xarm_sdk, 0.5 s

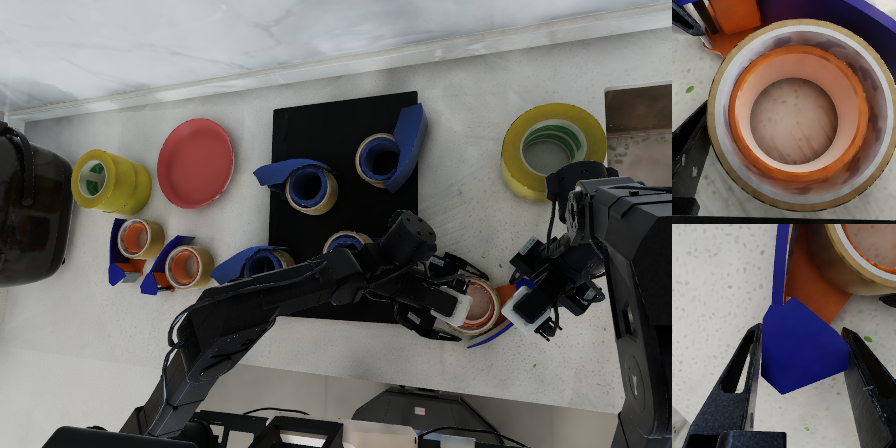R 241 -272 45, -35 35 -87, 70 72 0, 46. L 218 -181 28, -33 -69 -65, -91 42 2, 100. Camera 277 -211 719, 12 34 -93, -3 -94 -34
right.set_servo_cartesian([241.1, -271.7, 45.1, 179.9, -29.7, 135.8])
right.set_gripper_position(385)
left.set_servo_cartesian([217.7, -180.6, 28.2, 178.5, -49.6, -113.8])
left.set_gripper_position(841)

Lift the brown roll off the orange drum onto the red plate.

right.set_servo_cartesian([240.3, -271.7, 45.3, 180.0, -29.9, 135.7])
right.set_gripper_position(0)
left.set_servo_cartesian([218.9, -181.7, 28.6, 178.7, -49.7, -113.3])
left.set_gripper_position(424)
